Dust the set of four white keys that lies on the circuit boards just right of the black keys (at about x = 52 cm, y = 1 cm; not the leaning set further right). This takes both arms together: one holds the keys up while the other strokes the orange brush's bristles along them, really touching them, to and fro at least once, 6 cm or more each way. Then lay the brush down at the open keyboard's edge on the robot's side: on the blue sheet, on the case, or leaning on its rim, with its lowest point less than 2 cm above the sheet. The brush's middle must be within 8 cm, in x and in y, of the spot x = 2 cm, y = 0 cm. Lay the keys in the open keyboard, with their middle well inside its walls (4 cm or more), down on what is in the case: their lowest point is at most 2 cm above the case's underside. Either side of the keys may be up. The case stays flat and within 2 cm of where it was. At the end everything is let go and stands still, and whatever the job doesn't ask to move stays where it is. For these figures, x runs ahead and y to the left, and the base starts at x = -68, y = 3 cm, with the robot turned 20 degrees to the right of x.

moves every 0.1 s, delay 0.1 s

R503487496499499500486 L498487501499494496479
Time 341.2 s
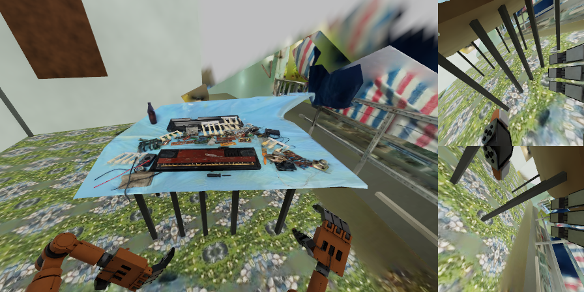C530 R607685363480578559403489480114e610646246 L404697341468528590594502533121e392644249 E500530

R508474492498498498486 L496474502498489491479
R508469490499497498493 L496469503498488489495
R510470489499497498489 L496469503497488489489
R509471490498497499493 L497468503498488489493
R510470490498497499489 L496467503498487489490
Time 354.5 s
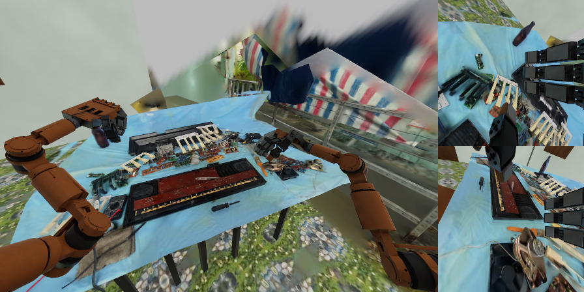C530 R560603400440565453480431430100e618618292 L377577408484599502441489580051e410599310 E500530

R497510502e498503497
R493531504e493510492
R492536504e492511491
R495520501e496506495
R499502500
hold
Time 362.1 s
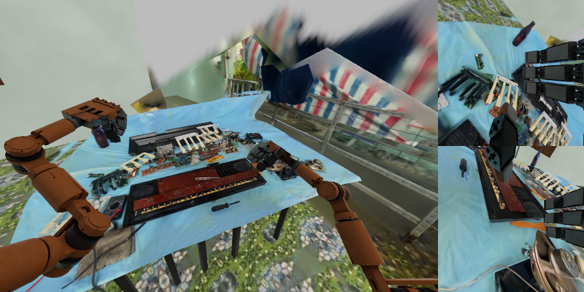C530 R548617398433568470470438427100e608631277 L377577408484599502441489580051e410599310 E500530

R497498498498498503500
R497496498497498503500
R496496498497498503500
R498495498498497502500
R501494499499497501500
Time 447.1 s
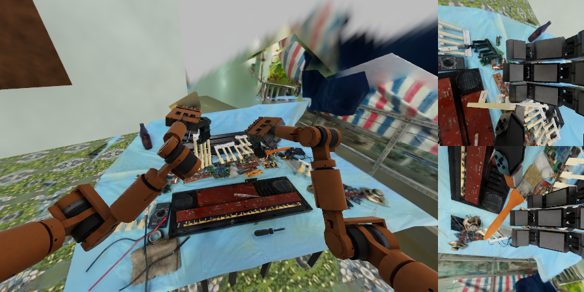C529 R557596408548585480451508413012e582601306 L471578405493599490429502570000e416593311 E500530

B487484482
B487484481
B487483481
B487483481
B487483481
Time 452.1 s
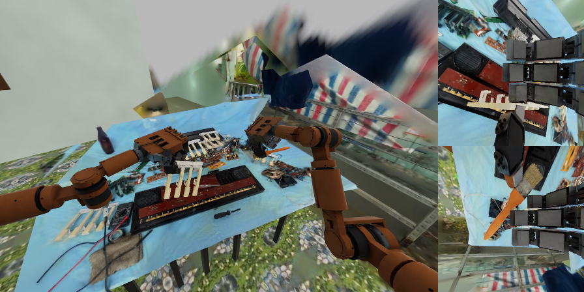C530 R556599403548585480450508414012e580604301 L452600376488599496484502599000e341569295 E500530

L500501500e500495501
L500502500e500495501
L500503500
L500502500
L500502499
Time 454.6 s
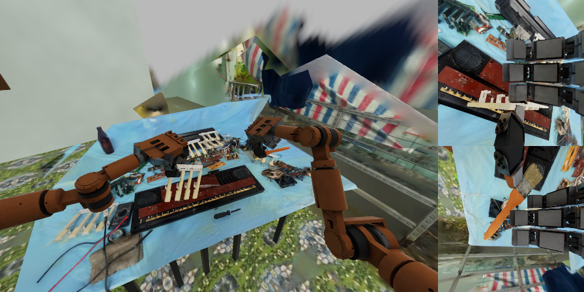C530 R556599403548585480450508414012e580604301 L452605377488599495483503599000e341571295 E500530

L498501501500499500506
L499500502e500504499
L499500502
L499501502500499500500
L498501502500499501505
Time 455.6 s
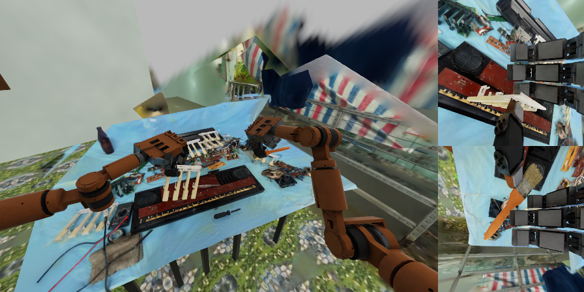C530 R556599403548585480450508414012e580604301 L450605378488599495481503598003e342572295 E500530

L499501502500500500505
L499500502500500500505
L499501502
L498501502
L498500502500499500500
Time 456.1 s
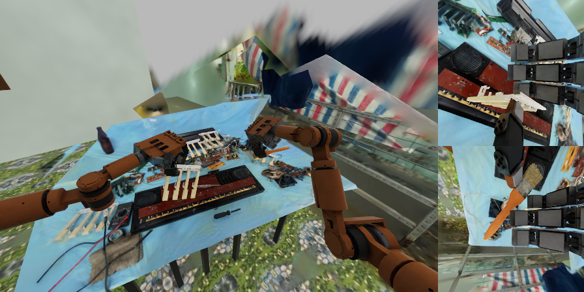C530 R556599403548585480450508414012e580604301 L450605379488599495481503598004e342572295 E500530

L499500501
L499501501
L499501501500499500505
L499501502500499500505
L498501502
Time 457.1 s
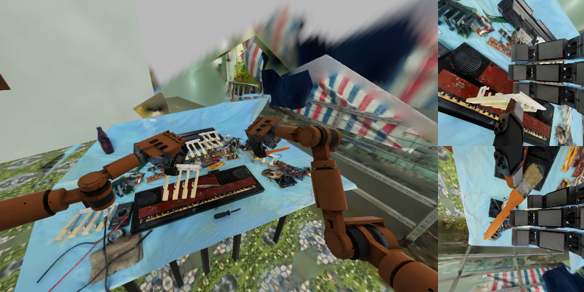C530 R556599403548585480450508414012e580604301 L449606381488599494479503598006e342573295 E500530

L499500501
L498501501
L498501501
L498501502
L499501502500499500500
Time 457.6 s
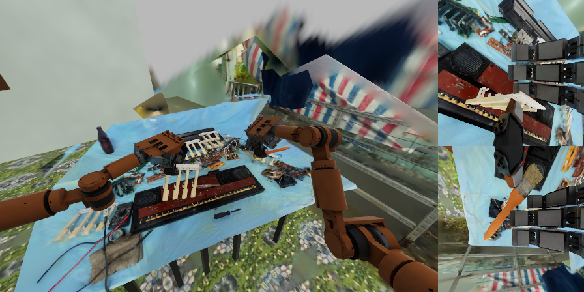C530 R556599403548585480450508414012e580604301 L448606382489599494478503598006e342573295 E500530

L499501502
L498501501
L498501501
L499501502500499500500
hold
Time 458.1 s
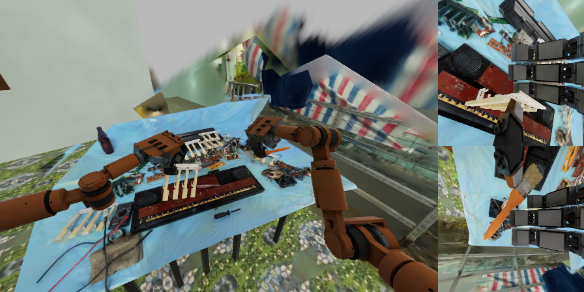C530 R556599403548585480450508414012e580604301 L447607382489599494477503597006e342573295 E500530

L499501501500499501505
L498501501500500501505
L499501501e500505499
L499501502500499500500e501506499
L499502501
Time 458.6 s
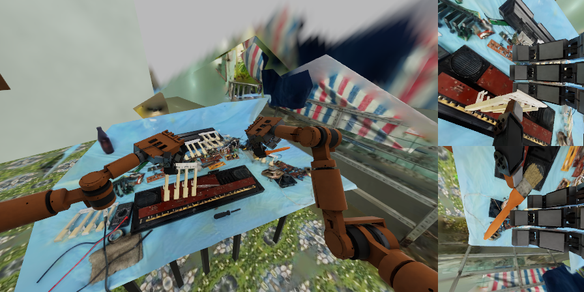C530 R556599403548585480450508414012e580604301 L446607384488599495476502597009e342574295 E500530

L498502501
L498501502
L499501502
hold
L499501501
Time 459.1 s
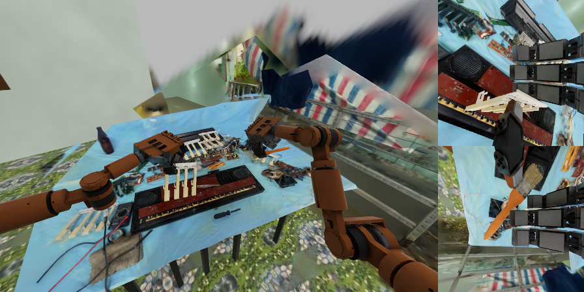C530 R556599403548585480450508414012e580604301 L446608384488599494475503597009e342575295 E500530

L499501501500499500500
L498501501
L498501502
L498502502
L499501501
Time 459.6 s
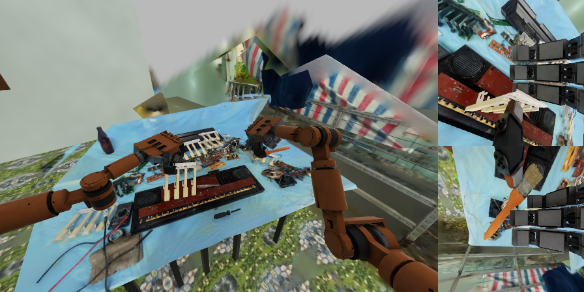C530 R556599403548585480450508414012e580604301 L445608385488599494474503597009e342575295 E500530

L499501501500499500500
L498501502
L499501501
L499501501500500500505
L498502501500499500505
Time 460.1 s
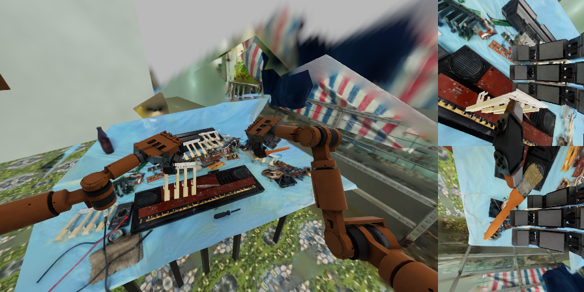C530 R556599403548585480450508414012e580604301 L444609386489599494473503596012e342576294 E500530

L498502501
L499501502
L499501502
L498501501
L498502501
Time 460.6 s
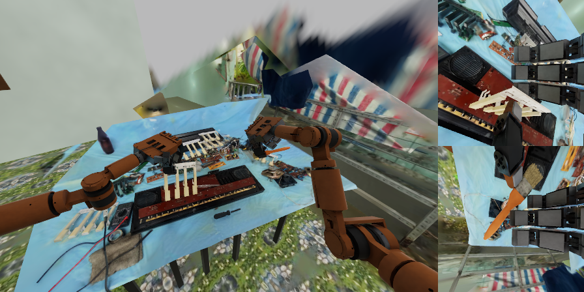C530 R556599403548585480450508414012e580604301 L444609386489599494473503596013e342576294 E500530

L498502502500499500500
hold
L499501501
hold
L499501501
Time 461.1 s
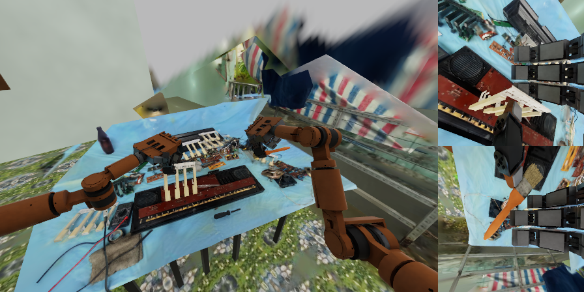C530 R556599403548585480450508414012e580604301 L443610387489599493472503596013e342577294 E500530

L498502501500499500500
L498502501
L498502502
L499501502
L499501501500499501500
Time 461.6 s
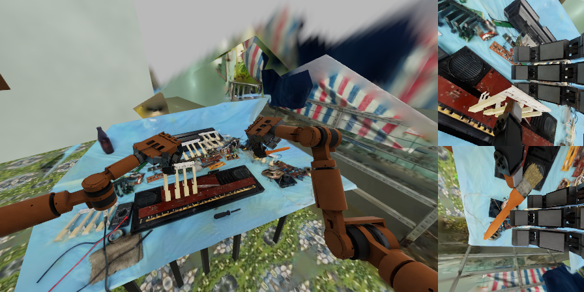C530 R556599403548585480450508414012e580604301 L442611388489599493471503596013e342578294 E500530

L499501501
hold
hold
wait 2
L500495497
L500490495501501499500
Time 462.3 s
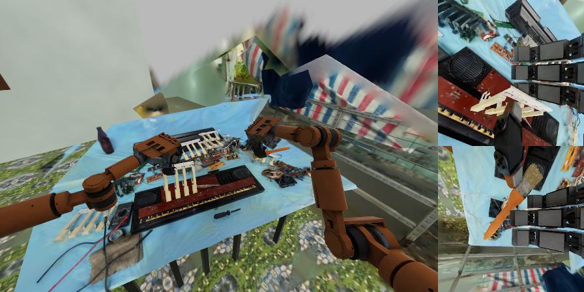C530 R556599403548585480450508414012e580604301 L442611388488599493470503595013e342577294 E500530

L499492492501501499496
L498496488
L499497486
L499498490
L498502491
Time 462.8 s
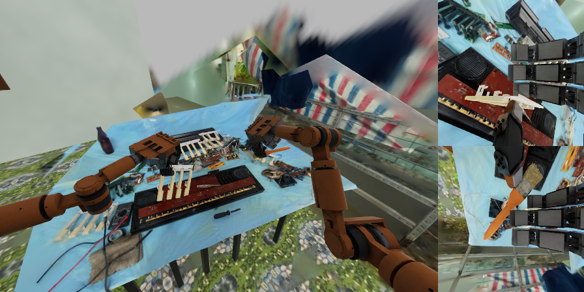C530 R556599403548585480450508414012e580604301 L442608383489599494471502596006e340576292 E500530

L498505488
L498504490
L496508497
L495511502
L496510502
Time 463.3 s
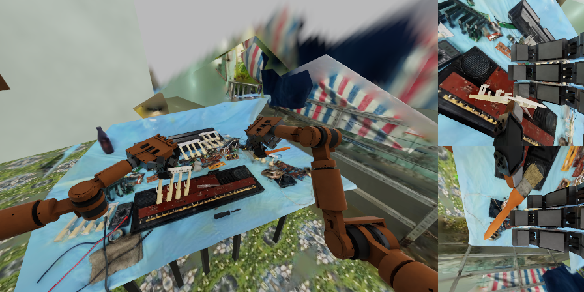C530 R556599403548585480450508414012e580604301 L440609380489599495471502596006e338577290 E500530

L496509504499500500508
L495510506499500500507
L495510506
L496507505
L497506505
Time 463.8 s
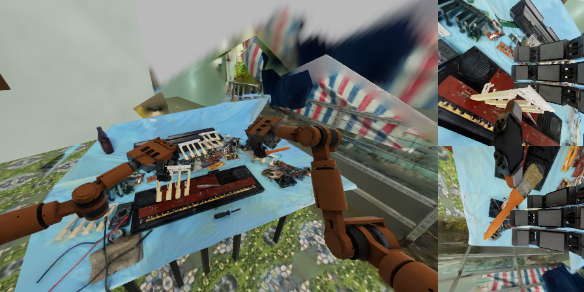C530 R556599403548585480450508414012e580604301 L438615382489599494471503596012e338581288 E500530

L497505506
L497504505
L497504504
L497504504
L497504504
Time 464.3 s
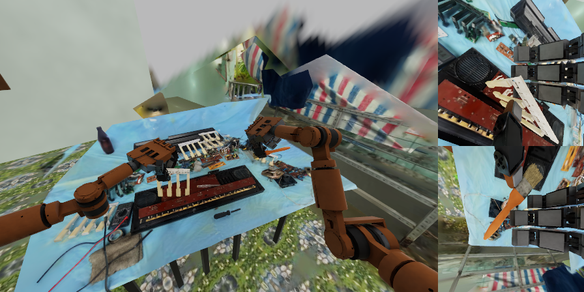C530 R556599403548585480450508414012e580604301 L436617385489599494470503596013e338582288 E500530

L498503504
L499501502
L499501501500500500507
L499502502500500500507
L499503503
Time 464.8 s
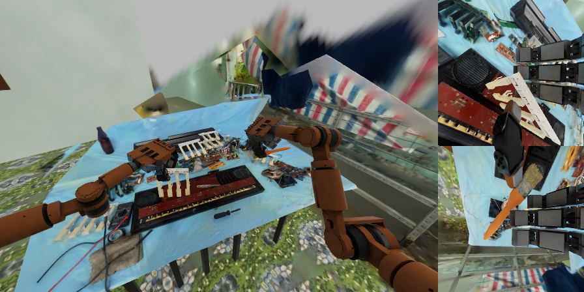C530 R556599403548585480450508414012e580604301 L435618386489599494470503596018e338584288 E500530

L499503502
L499502501
L499502501
L499501502
L499501502
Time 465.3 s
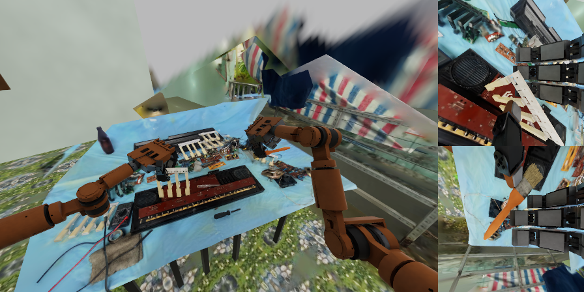C530 R556599403548585480450508414012e580604301 L434619388489599494470503595019e339585287 E500530

L499502502
L499502501
L500501501
L500501502
L499501502
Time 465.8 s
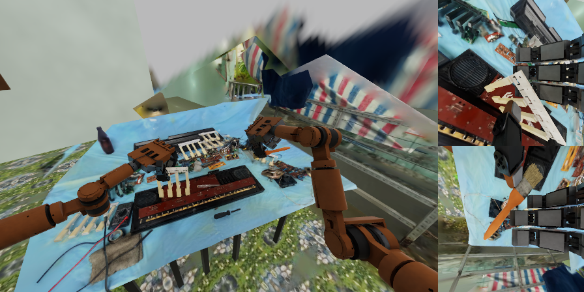C530 R556599403548585480450508414012e580604301 L434620388489599494470503595019e339586287 E500530

L499502501
L499502501
L499502501
hold
hold
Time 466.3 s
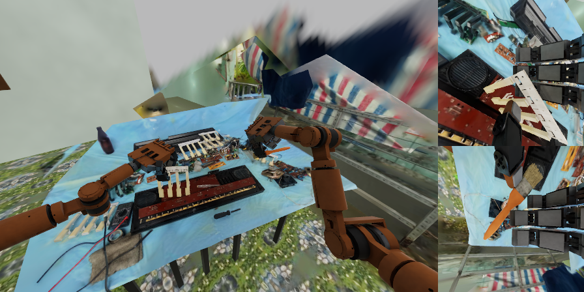C530 R556599403548585480450508414012e580604301 L433621389489599494470502596019e339586287 E500530

hold
hold
L499498499500500500507
L499498497500501501507
L500498498
L498499499500501500506
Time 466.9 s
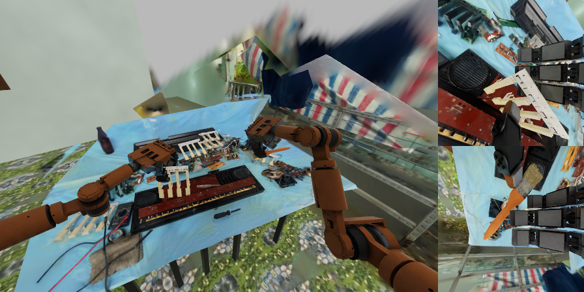C530 R556599403548585480450508414012e580604301 L433621388488599494471503596025e339586287 E500530

L496499499
L496499499
L497499499500501500500
L498499499
L498500499
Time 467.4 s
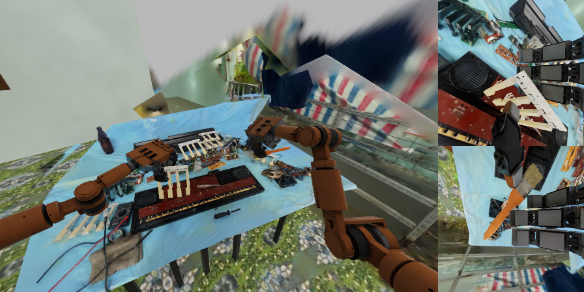C530 R556599403548585480450508414012e580604301 L432620388488599494473502596029e338586286 E500530

L498500500
L497500500500501500500
L497499500
L497500500
L498500500500501500500
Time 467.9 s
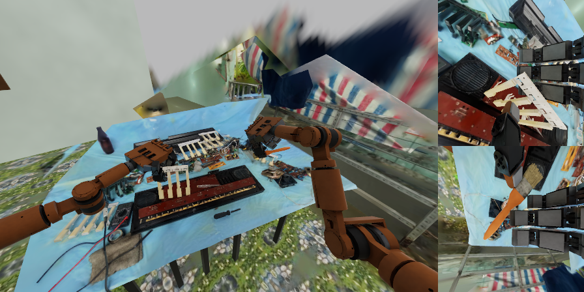C530 R556599403548585480450508414012e580604301 L431620388488599494474502597029e337586285 E500530

L498500500
L498500500
L498499500
L497499500
L497500501
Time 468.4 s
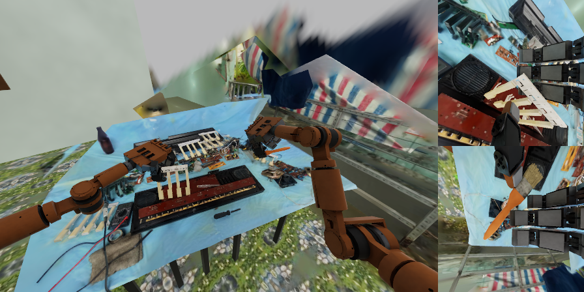C530 R556599403548585480450508414012e580604301 L430620388488599494475502597029e337586284 E500530

L498500501
hold
hold
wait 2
L498500500500500500495
L497500501500500500495
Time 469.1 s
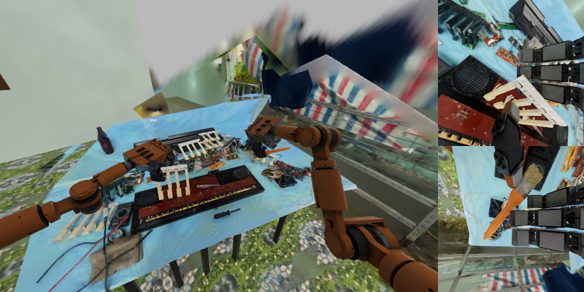C530 R556599403548585480450508414012e580604301 L429620388488599495475502597022e336587284 E500530

L496501503500500500496
L496502503500500500494
L497502503
L498501503500500500494
L499501503500500500495
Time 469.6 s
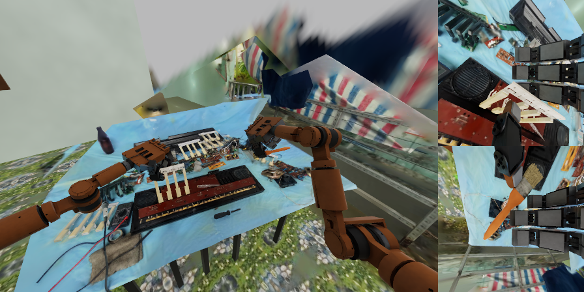C530 R556599403548585480450508414012e580604301 L427620389488599494475502597014e336588283 E500530

L499502503
L499501503
L499501502
L499501501
L499501502
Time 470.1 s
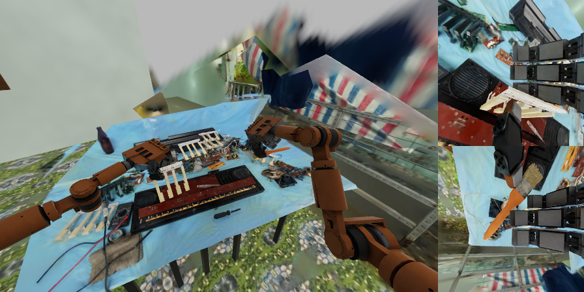C530 R556599403548585480450508414012e580604301 L427621391489599494474503597011e337589283 E500530

L499501502
L500501502
L500501502
L500501502
L500501502500500500490
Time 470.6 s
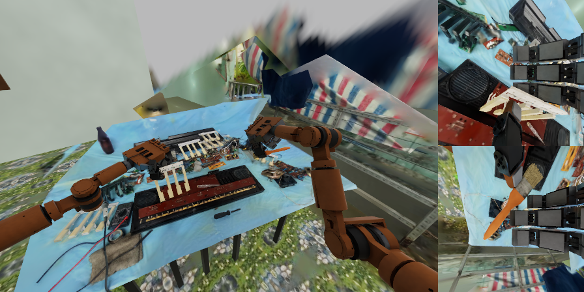C530 R556599403548585480450508414012e580604301 L426621392489599494474503597011e338590284 E500530

L500500502500500500490
L500500502
L500501503
hold
hold
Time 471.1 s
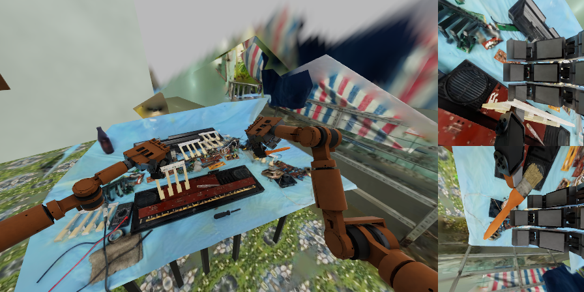C530 R556599403548585480450508414012e580604301 L426622393489599494474503597000e338590284 E500530

L499500501
hold
hold
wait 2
L500492500500502500500
L501486499
